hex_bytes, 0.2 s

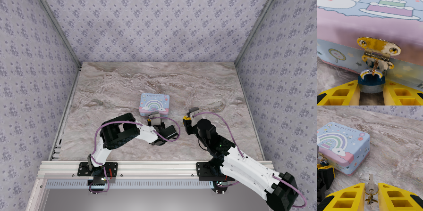R 148 796 393, -38 40 83, 91 -1 42, 13. L -30 933 447, -22 43 88, 97 0 24, 25. Camera 945, 0 86 50, 100 0 0

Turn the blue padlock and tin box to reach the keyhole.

800800800800800800FFF8017FB8048097F5805D8D
